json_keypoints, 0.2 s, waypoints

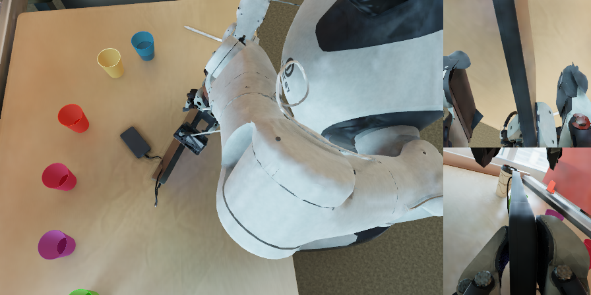R 276 -109 244, 43 86 26, 78 -50 38, 17. L 315 -17 283, 35 -9 -93, 72 -60 34, 60. Camera 291 335 993, -3 -35 -94, -100 10 0
{"right": {"points": [224.4, -213.3, 213.2, 261.8, -100.2, 236.9, 290.5, -118.7, 250.9]}, "left": {"points": [272.4, -6.0, 394.3, 343.8, -41.1, 296.0, 286.1, 6.9, 269.2]}}

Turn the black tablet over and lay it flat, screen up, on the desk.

{"right": {"points": [224.2, -213.4, 213.5, 268.2, -104.5, 240.3, 283.8, -114.5, 247.7]}, "left": {"points": [262.6, -20.9, 392.1, 338.7, -52.8, 296.0, 276.8, -9.7, 266.8]}}
